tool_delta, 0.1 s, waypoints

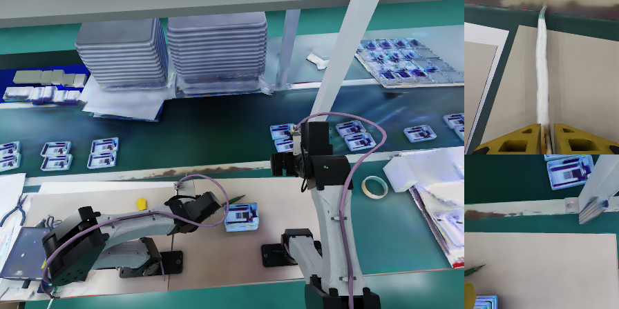R 166 632 371, -4 82 57, 100 0 7, 94. L -171 835 339, -17 73 67, 97 1 24, 8. Camera 878, -2 84 53, 100 3 0

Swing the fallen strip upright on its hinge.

R501500500499501500501 L534500486500484500494
